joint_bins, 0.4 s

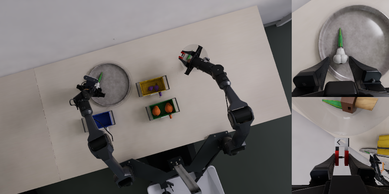R joints -6 123 -83 81 32 60, 549 -183 142, 66 53 -54, -72 65 -25, 37. L joints 10 140 -108 -18 53 56, 527 350 36, 27 -19 -95, -57 -82 0, 56. Camera 339 94 1481, 4 -1 -100, -28 -96 0

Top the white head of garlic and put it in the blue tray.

128 128 128 128 128 128 90 128 128 129 128 127 128 143
